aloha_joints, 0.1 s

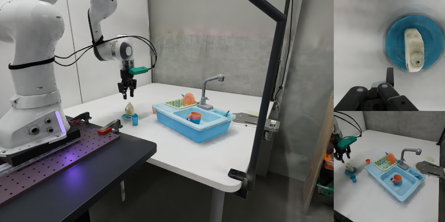R joints 7 35 5 -120 -8 155 -71, 560 131 130, 0 0 -100, -100 -1 0, 59. Camera -314 -653 454, 81 48 -34, 51 -86 0
[0.129, 0.613, 0.090, -2.094, -0.139, 2.697, -1.235, 0.68]

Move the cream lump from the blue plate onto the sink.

[0.127, 0.621, 0.092, -2.095, -0.143, 2.706, -1.241, 0.68]
